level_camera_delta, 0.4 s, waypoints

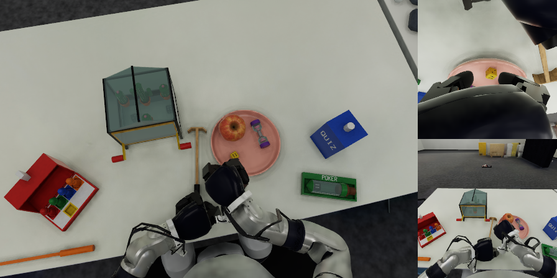R 46 687 123, 23 86 44, -88 -1 48, 36, tips -20 61 131, -21 103 125, -47 35 52. L -33 743 50, 1 83 55, 100 -2 1, 30, tips 21 65 132, 18 99 130, 49 36 55. Camera 755, 0 95 30, 100 0 0

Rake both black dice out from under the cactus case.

R500500500500500500506t500501500i500499500 L501497498499500500470t499510497i498494498
